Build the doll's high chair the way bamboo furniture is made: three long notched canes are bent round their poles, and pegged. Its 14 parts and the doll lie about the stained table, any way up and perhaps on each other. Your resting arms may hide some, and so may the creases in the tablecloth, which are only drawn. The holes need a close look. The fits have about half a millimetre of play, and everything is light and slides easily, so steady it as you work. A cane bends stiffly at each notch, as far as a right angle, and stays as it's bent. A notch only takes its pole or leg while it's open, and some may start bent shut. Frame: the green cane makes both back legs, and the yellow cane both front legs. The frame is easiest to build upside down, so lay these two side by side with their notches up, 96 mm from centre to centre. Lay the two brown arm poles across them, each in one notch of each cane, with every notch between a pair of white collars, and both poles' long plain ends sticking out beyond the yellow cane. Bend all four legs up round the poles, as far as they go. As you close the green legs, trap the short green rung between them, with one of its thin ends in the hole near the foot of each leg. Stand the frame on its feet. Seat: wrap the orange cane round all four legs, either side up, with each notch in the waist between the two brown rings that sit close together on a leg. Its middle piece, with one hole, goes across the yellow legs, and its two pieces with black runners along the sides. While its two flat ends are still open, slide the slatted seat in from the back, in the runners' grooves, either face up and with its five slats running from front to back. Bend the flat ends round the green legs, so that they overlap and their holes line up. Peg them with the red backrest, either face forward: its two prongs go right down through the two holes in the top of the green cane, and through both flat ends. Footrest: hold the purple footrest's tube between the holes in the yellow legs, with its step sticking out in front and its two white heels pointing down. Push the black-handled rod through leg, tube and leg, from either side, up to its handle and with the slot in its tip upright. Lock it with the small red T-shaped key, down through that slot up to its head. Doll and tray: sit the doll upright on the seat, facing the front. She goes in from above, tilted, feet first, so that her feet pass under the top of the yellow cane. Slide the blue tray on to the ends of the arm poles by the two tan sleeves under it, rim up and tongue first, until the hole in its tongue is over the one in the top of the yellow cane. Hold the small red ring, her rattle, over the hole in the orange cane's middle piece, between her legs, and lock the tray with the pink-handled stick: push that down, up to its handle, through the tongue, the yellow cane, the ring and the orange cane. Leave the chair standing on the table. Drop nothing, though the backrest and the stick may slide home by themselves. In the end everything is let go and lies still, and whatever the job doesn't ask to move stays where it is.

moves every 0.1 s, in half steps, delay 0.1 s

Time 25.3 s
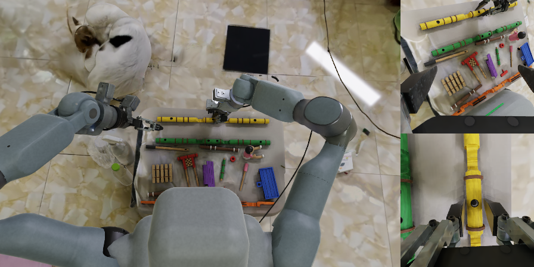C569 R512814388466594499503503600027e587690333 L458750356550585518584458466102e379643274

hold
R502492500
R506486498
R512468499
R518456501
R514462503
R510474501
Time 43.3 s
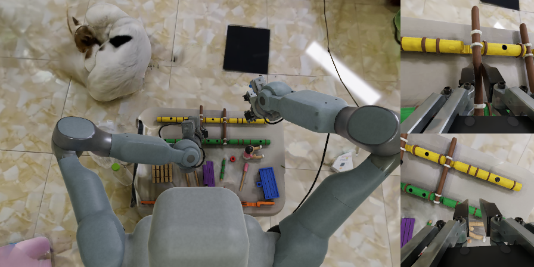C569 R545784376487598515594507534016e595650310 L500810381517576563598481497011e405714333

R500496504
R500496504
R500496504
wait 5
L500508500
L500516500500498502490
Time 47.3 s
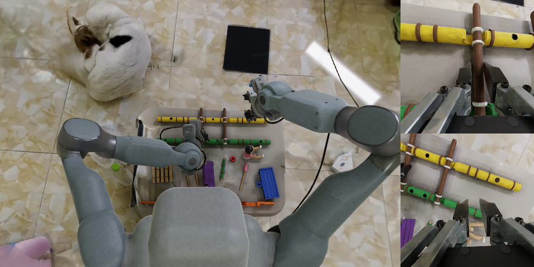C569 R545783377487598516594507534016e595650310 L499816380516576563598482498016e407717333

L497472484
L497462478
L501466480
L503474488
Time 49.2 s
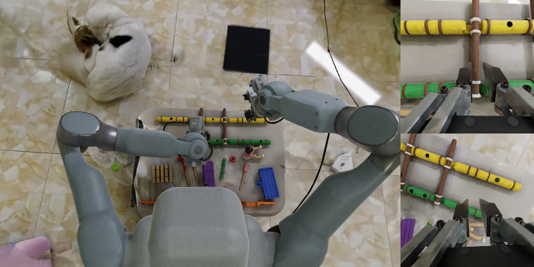C569 R545783377487598516594507534016e595650310 L498810374504589544600498496018e412709336

L505490526479502519500
L503492524489500511500
L497498510494500506500
L500500504
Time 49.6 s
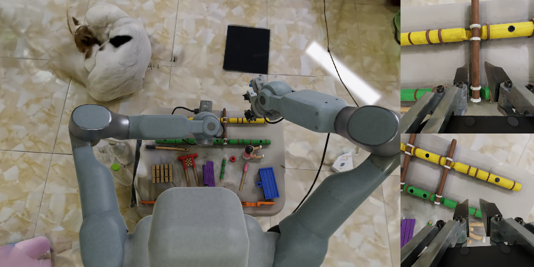C569 R545783377487598516594507534016e595650310 L499808377495594534600507493022e419706339

hold
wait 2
L498512506500500496500
L498522508498500492500
L492526506498498494500
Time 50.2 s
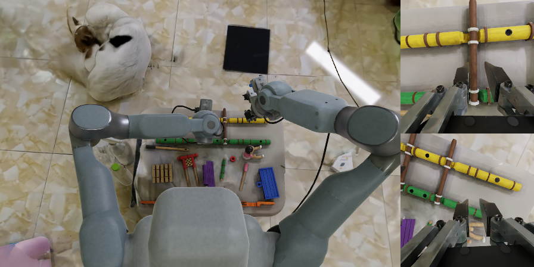C569 R545783377487598516594507534016e595650310 L500809379499594534600504493022e418707339

L494522506498500496500
L498514502e488522493
L496512502e492522496
L502514500
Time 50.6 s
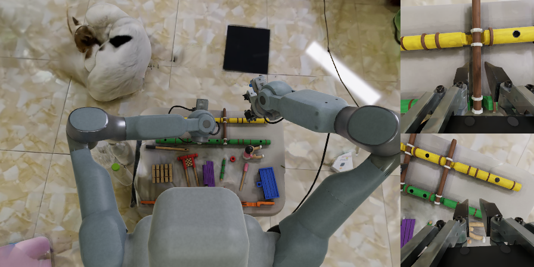C569 R545783377487598516594507534016e595650310 L499812380500594534600502493022e416710338

L500516504
L500516504
L500514502
L500508500500500500478
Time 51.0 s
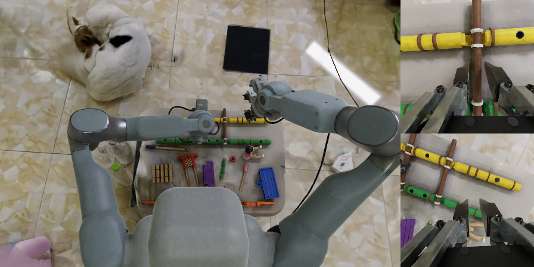C569 R545783377487598516594507534016e595650310 L499815381500594534600502494022e416711338

L500504498500500500478
L500502498500500500488
L500502496500500500489
L500502496500500500489
L498504498500500500489
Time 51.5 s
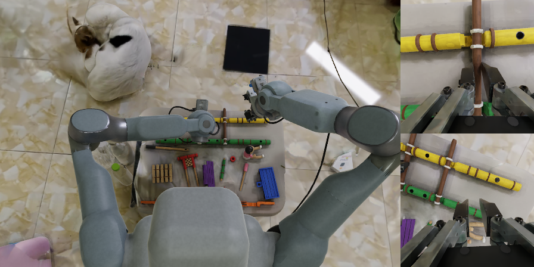C569 R545783377487598516594507534016e595650310 L499815381501594534600502494012e416712338

L498504498
L498504498
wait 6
L500494498
L500484498
L500466498
L502448504
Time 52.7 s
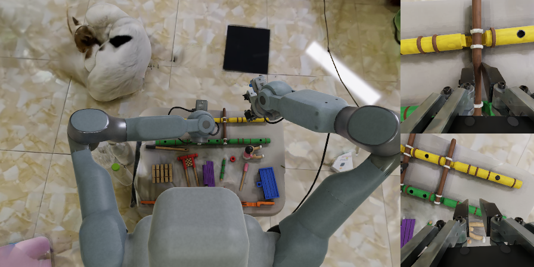C569 R545783377487598516594507534016e595650310 L498813379500594533600502494012e417711338

L506464508502496504490
L508492508504494508490
L510506504504494508490e534512508
L502504504502496506490
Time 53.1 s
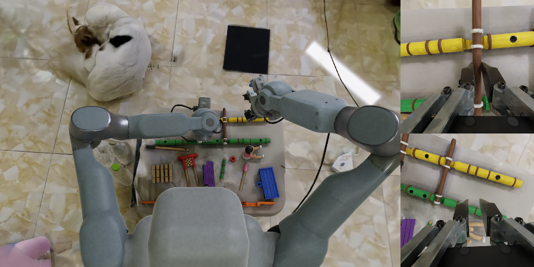C569 R545783377487598516594507534016e595650310 L499810380494594535600507497012e419709339

L504498504
L504494506
L504494504
L504494504
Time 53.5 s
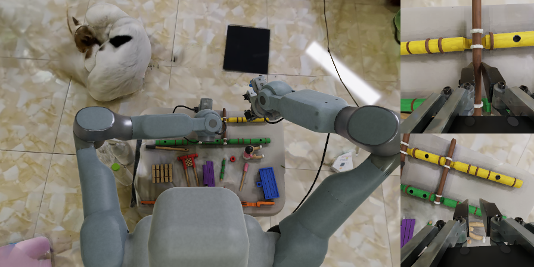C569 R545783377487598516594507534016e595650310 L499811380493594534600508498012e420710339

L504494504
L502496502
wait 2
L500504500
L500510498502498498490
L500512496
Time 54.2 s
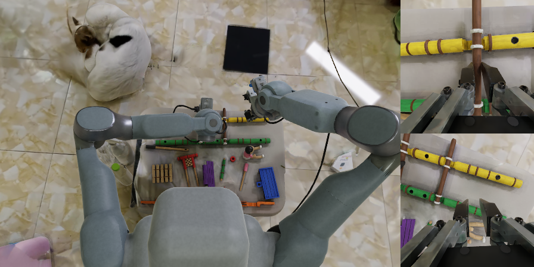C569 R545783377487598516594507534016e595650310 L499811381494593536600507499012e421711339

L498516492
L498516498
L498518498
L498512500
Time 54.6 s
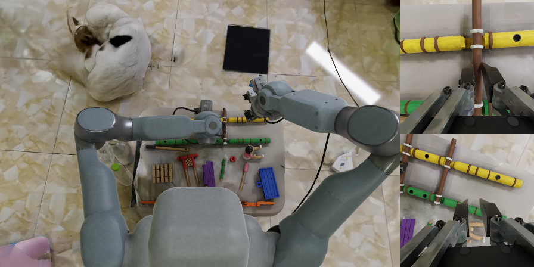C569 R545783377487598516594507534016e595650310 L499814380494593535600507499012e421712339

L500504498
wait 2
L500506500
L500512500
L500512498
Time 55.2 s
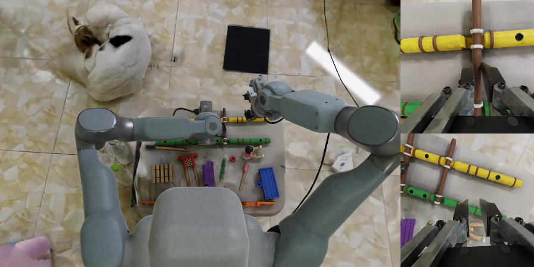C569 R545783377487598516594507534016e595650310 L499815380494593536600507499012e421713339

L498506498
L498504498
L498504498
L498504500
L498504498
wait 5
L498502500500498500514
L498502500500498500505
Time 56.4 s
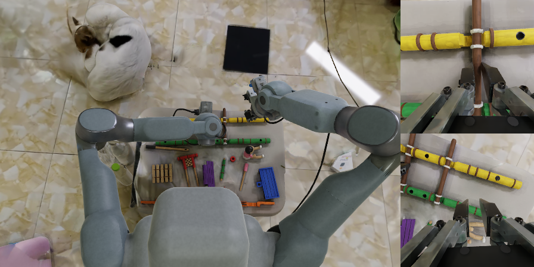C569 R545783377487598516594507534016e595650310 L499815380494593536600507499013e421713339

L498502498
hold
hold
hold
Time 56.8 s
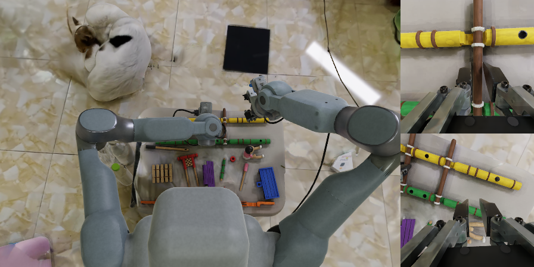C569 R545783377487598516594507534016e595650310 L499816380494593536600507500017e421713339

hold
L502492498
L502484496
L504468492
L505454488
L506460490
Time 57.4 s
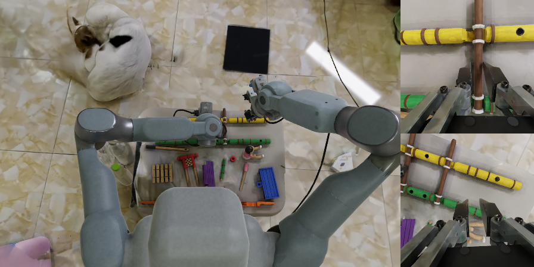C569 R545783377487598516594507534016e595650310 L499811377493593535600507500017e420712339

L506472494
L502486498
L502492502
L500496502
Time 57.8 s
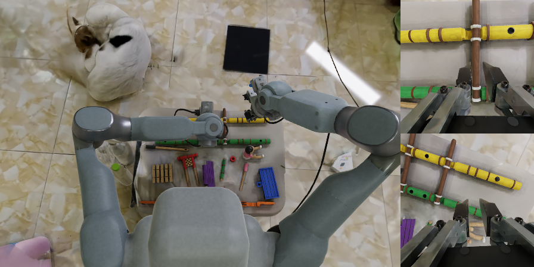C569 R545783377487598516594507534016e595650310 L500808376494593535600507500017e420710339

L500496502
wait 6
R506506496502492502500 L502500498500510500500
R510512495502484502500 L504500494500518500500
R523528485504468506500e521508489 L505500488500538500500
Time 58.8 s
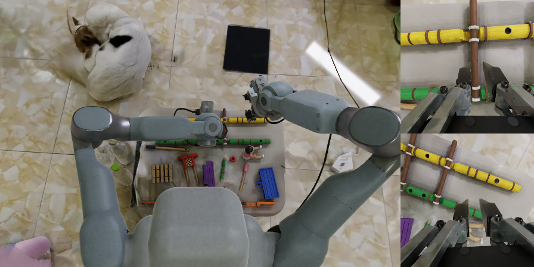C569 R546784377486598517591507540016e598651309 L500807376496593536600507493017e417708338

R533540478505452510500e529514485 L509500482498554500500
R549548472507448510506 L505498476496560500500
R547548476507446510506 L509496474496562498500
R547552472507446510510 L505496474496562500507
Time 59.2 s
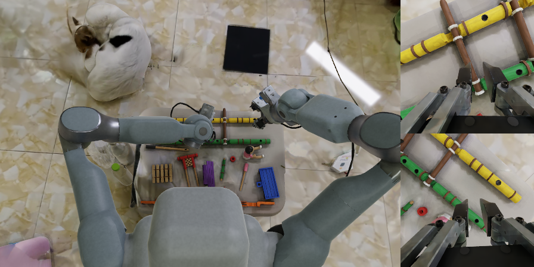C569 R553792372472595514567509574021e604656306 L503806373513594532587505451017e410704336

R547550476507446512507 L505496474496562500507
R549552476507446512510 L507498476498562498510
R553550481509446510507 L505500478496562500506e498434498
R551550481508448508505 L501506478496562500507e518420505
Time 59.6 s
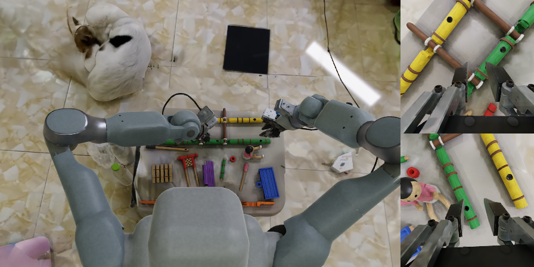C569 R561801367458591506528507596032e610664307 L506806367528594519555500416027e405698334

R547548482508450508500e521558511 L494504496500562502505
R535536488506464506500e520548505 L490518494498558502500
R522522495504480504500 L496520496498556500500
R508508500502490502500 L492518502498540502500e546454510
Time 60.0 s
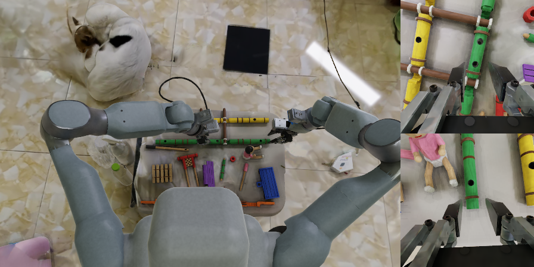C569 R569808364454589497500503600033e612672309 L507807364535594503511499401031e410687335

R504504498 L492512508500522502500e546458510
R500502498 L490506509502510504500
L490506505
L496504502
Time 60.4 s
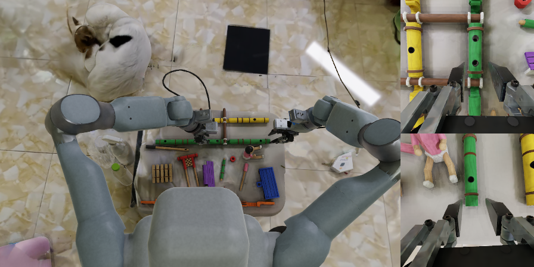C569 R569808364454589497499503600033e612673309 L506809365535594500501499400031e415682336

L496504502
L496504502
L496502500
hold
hold
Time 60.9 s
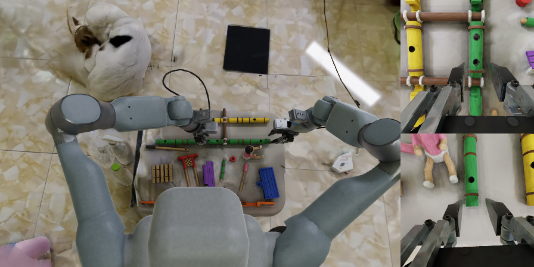C569 R569809364454589497499503600033e612673309 L506809366534594500501500400031e416683337

hold
R494510498 L502512500
R488518497500502500500 L506522500498502500500
R486520497 L506524498
R486516497 L504520500
R492510498 L504512502e516494503
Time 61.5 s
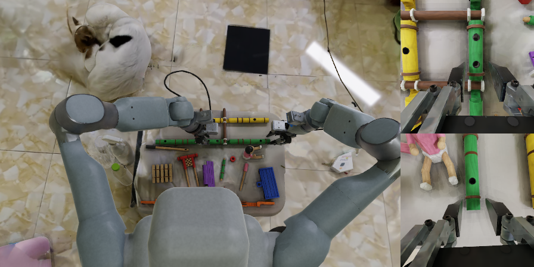C569 R567812363454589497500503600033e612675310 L507813366534594499500499400031e418684337

R494508498 L504510500e518492503
R492510500 L502510504
R490514499 L504514504
R490514501 L506516500
